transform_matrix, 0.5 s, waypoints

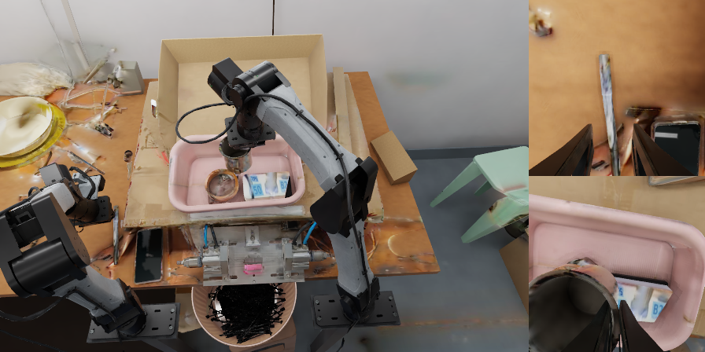R 335 -28 313, 31 4 -95, 16 -99 1, 10. L 282 392 89, 35 -3 -94, 11 -99 7, 35. Camera -178 -35 910, 57 -3 -82, -5 -100 0
right matrix: 0.937 0.160 0.311 0.335 0.154 -0.987 0.042 -0.028 0.314 0.009 -0.949 0.313; gripper: 0.010
left matrix: 0.931 0.109 0.347 0.282 0.127 -0.992 -0.028 0.392 0.341 0.070 -0.937 0.089; gripper: 0.035

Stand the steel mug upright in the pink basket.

right matrix: 0.868 0.012 0.497 0.368 -0.050 -0.993 0.111 0.077 0.494 -0.122 -0.861 0.301; gripper: 0.000
left matrix: 0.931 0.109 0.347 0.282 0.126 -0.992 -0.027 0.391 0.341 0.069 -0.937 0.089
